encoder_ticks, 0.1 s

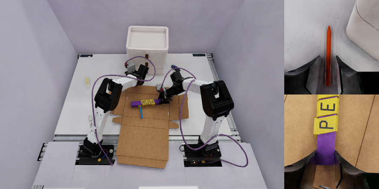R joints 18 112 67 -32 -56 -74, 312 -78 30, -14 82 -56, 99 15 -3, 30. L joints -31 135 98 -18 -52 -47, 516 131 19, 71 49 -51, 56 -83 -3, 29. Camera -117 27 853, 51 1 -86, 0 -100 -2
2254,3322,2807,1681,1414,1211,30,1694,3589,3166,1841,1455,1512,29

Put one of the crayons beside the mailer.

2254,3322,2807,1681,1414,1211,0,1700,3596,3161,1864,1461,1526,28
